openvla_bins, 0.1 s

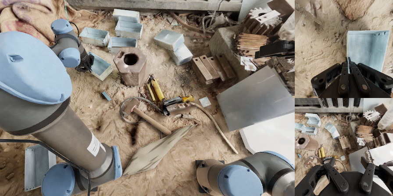R 377 -129 411, 0 -11 99, 100 1 0, 87. L -356 -172 832, -2 39 92, 57 -75 33, 4. Camera 754, 0 -40 -92

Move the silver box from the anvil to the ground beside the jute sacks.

128 128 128 128 128 128 255 128 128 129 128 128 128 1
